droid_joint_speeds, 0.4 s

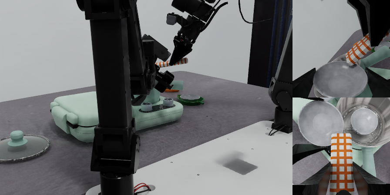R joints 39 79 75 -56 -3 -5, 263 -85 201, 35 35 -87, 70 -71 0, 33. L joints -50 87 27 60 -5 37, 286 -8 191, 71 -71 -3, -59 -57 -57, 78. Camera -440 593 361, 75 -61 -27, -63 -78 0

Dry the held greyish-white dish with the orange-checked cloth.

[0.01, 0.25, 0.38, -0.13, 0.00, 0.01, 0.76, 0.01, 0.00, 0.00, 0.00, 0.01, 0.00, 0.26]
